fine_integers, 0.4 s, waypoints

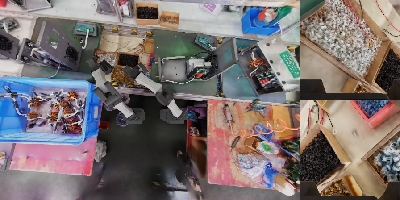R 392 201 40, 62 -7 -78, -62 -66 -43, 42. L 424 399 50, 62 -7 -78, 48 -75 45, 40. Camera 40 84 898, 12 -4 -99, 0 -100 4
39166,20080,4015,-25147,11770,-9211,4186,42389,39862,4964,25548,9170,8598,4004

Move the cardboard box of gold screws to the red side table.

39996,19932,1283,-24979,11931,-9195,3077,42358,39988,1868,25343,9483,8471,2753
